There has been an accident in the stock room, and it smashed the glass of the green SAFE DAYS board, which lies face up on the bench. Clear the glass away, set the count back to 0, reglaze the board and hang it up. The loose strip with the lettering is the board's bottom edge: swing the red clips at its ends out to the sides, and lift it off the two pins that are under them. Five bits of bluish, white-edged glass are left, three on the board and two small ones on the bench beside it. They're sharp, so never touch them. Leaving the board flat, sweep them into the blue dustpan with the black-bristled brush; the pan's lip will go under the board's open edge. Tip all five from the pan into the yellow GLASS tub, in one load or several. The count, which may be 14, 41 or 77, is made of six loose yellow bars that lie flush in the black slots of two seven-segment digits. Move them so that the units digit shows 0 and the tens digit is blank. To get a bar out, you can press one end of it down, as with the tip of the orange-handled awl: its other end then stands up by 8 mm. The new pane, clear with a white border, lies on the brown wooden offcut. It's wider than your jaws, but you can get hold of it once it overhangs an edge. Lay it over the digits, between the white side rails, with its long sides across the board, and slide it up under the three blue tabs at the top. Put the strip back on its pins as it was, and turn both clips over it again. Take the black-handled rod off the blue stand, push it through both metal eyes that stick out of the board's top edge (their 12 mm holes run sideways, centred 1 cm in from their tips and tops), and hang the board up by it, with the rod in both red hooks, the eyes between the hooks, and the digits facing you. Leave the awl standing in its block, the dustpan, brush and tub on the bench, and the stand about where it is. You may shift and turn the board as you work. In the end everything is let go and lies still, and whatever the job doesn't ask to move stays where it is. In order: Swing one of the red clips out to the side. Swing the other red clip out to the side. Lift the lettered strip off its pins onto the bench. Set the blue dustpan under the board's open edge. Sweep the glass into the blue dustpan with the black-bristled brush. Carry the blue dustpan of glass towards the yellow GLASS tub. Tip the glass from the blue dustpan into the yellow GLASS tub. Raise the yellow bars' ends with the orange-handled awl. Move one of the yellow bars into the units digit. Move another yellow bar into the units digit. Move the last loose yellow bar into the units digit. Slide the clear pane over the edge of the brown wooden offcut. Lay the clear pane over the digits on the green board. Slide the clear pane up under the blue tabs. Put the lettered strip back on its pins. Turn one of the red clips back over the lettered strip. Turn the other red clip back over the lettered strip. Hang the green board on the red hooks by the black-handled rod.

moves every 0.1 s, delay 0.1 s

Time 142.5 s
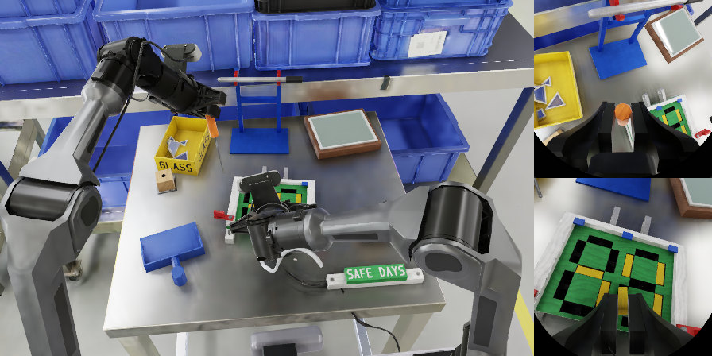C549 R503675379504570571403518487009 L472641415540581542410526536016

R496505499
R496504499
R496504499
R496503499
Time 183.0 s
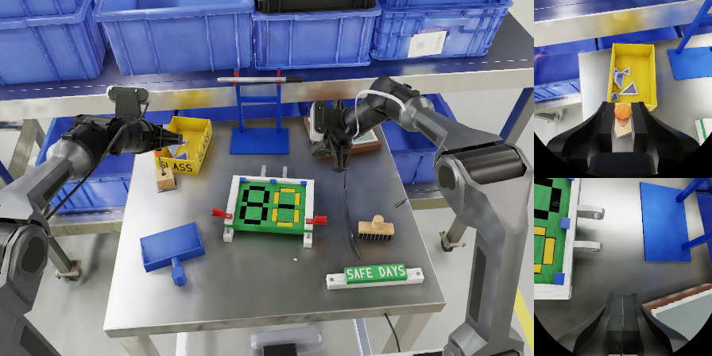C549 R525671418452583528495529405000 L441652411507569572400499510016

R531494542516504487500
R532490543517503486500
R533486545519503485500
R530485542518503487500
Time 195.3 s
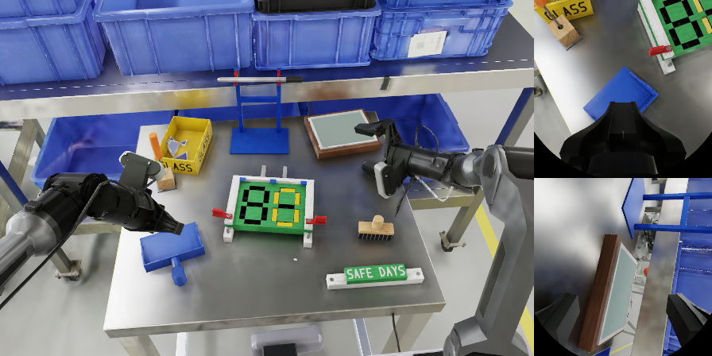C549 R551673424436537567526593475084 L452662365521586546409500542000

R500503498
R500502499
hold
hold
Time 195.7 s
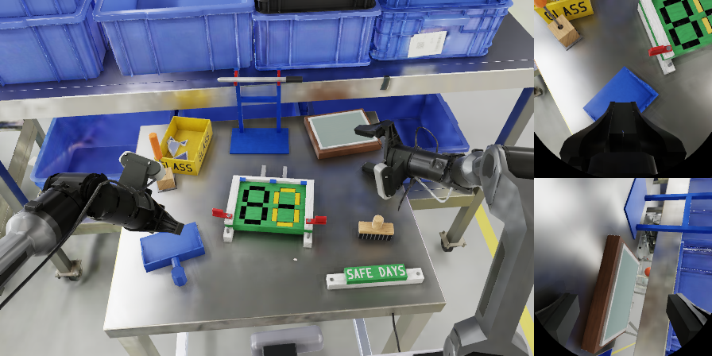C549 R551673423436537567526593474084 L452662365521586546409500542000

hold
R502489506501501499500
R504477512502501498500
R505466518502502498500
R504457521503502499500
R504460518502502500500
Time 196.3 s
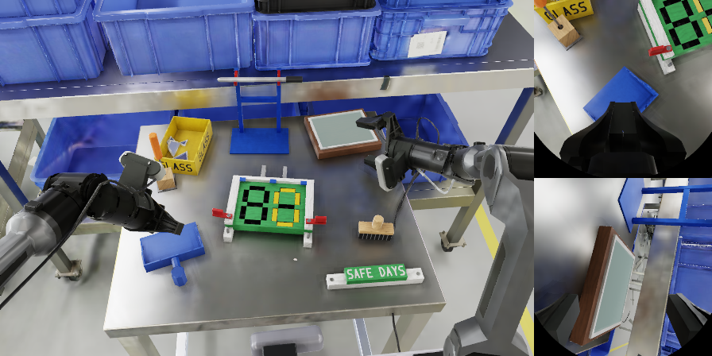C549 R552667428438538569528592474084 L452662365521586546409500542000

R504465515
R508470523504506498460
R513472532508511497460
R515474534509513496460
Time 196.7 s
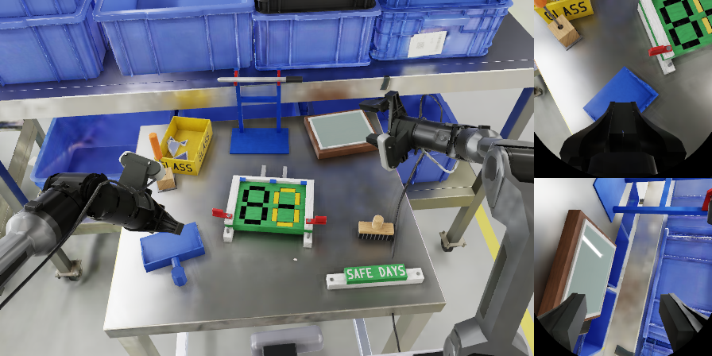C549 R553659434441537572528593476051 L452662365521586546409500542000

R519470539511516496460
R522466544511518495462
R524462545511520495479
R524460544511521495500
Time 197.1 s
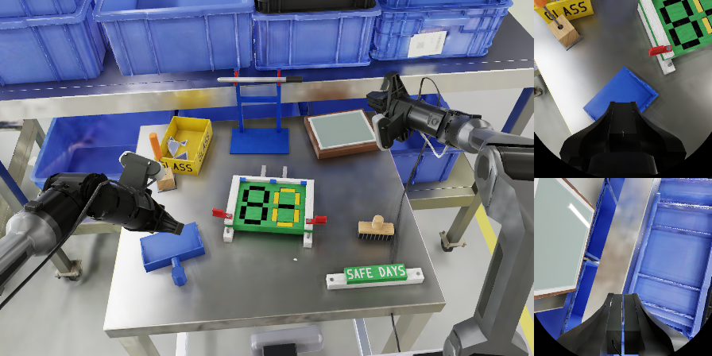C549 R557653446453532582529594481001 L452662365521586546409500542000

R523462539509522496500
R522463535506522496500
R518470529502521498500
R513474524499520499500
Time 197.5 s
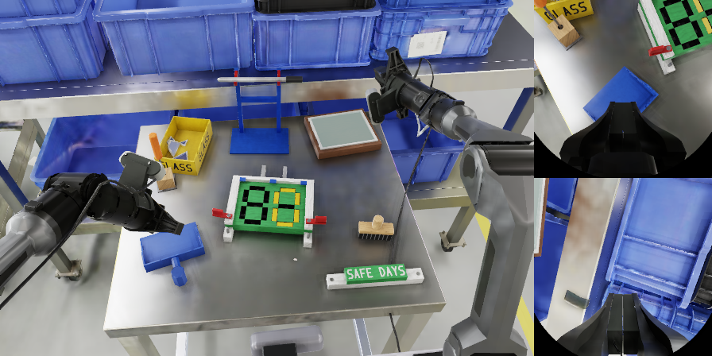C549 R563646459475527593529594480000 L452662365521586546409500542000

R504485516494517500500
R497492510490515501500
R488501502487510502500
R481506497484506502500
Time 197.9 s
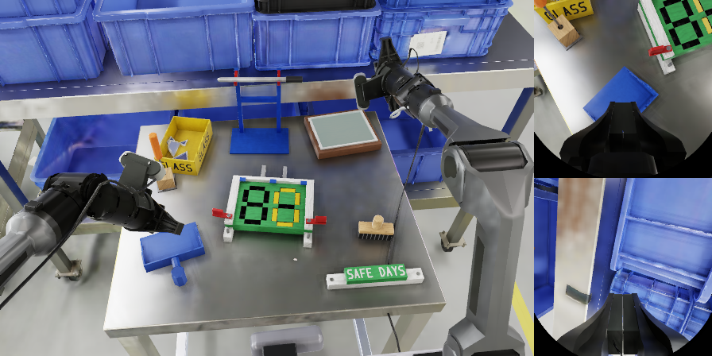C549 R562649465495540591521590462000 L452662365521586546409500542000

R474508491484501502500
R472507488485499503500
R478499490491498501500
R478497489492496501500
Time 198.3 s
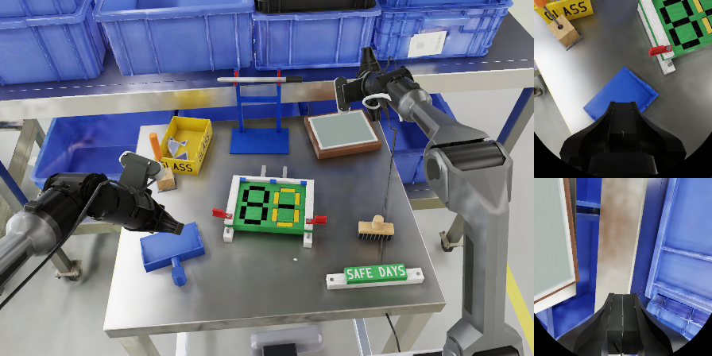C549 R553658461493559581516581443000 L452662365521586546409500542000

R476497488492495502500
R476496488492494501500
R485488504497497500500
R494481519502498498500
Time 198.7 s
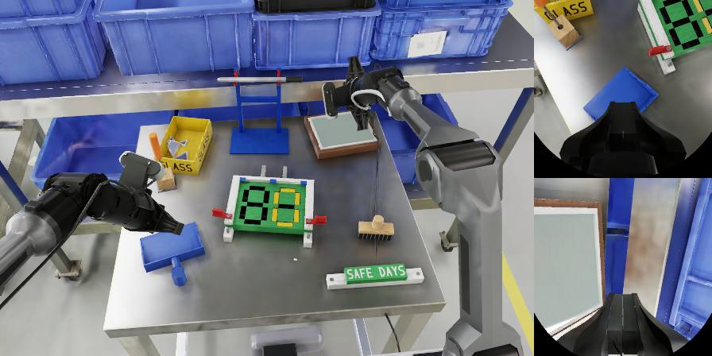C549 R545664457488569571515572432000 L452662365521586546409500542000

R501477520505500498500
R504483517505500498500
R504487515505500499500
R505486513505500499500
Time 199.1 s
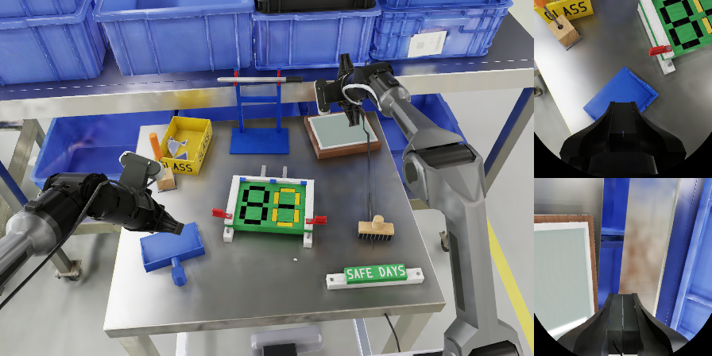C549 R542666462486570570515571432000 L452662365521586546409500542000

R505486509504501499500
R506483506504501499500
R507481504505501499500
R506481503505501499500
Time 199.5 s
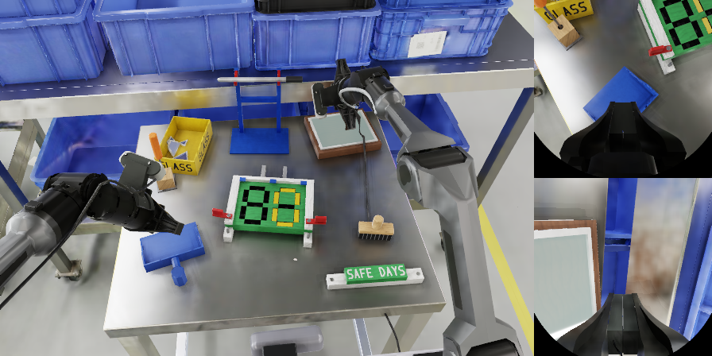C549 R540671463485571569515570431000 L452662365521586546409500542000

R506481504505501500500
R505481504506501500500
R505481504506501500500
R506479504506501499500
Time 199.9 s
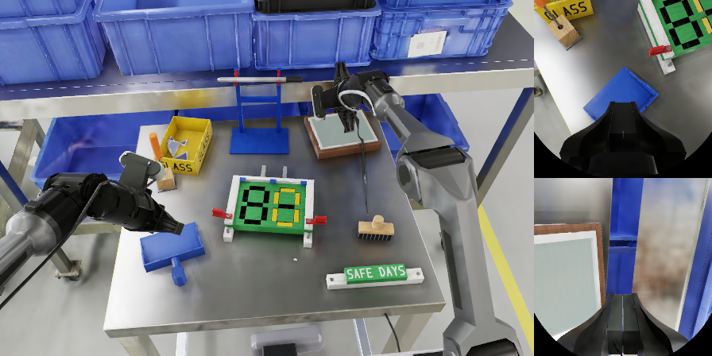C549 R540673463484571568514570430000 L452662365521586546409500542000

R506475504506501499500
R507474505506501499500
R507474505506501499500
R507474504506501498500
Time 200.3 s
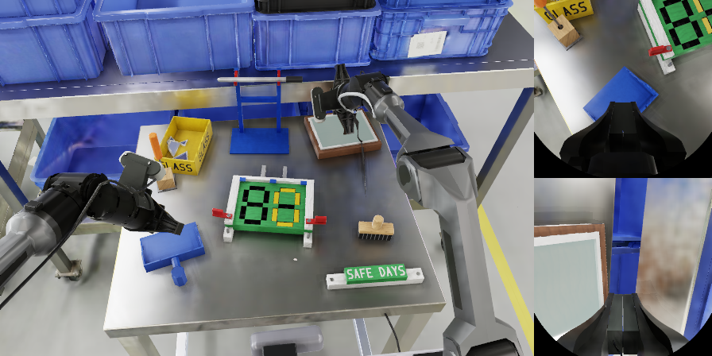C549 R540674463484572568513570430000 L452662365521586546409500542000

R507473504506501498500
R506474504506500499500
R505478504505500499500
R504484503504500499500
